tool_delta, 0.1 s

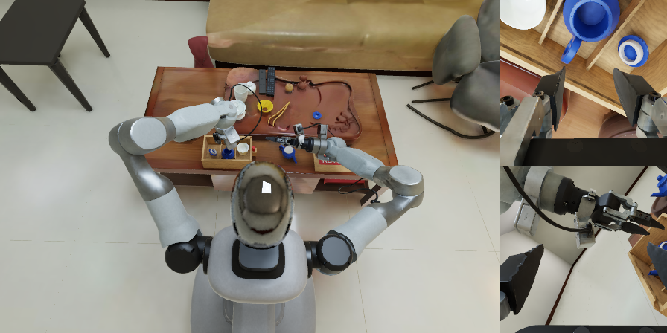R 80 972 646, -99 -15 6, -9 82 57, 85. L -112 1068 695, -8 96 26, -87 7 -49, 41. Camera 1176, 1 88 47, 100 -1 0

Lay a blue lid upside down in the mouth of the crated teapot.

R500500500500500500501 L496504498496501481501
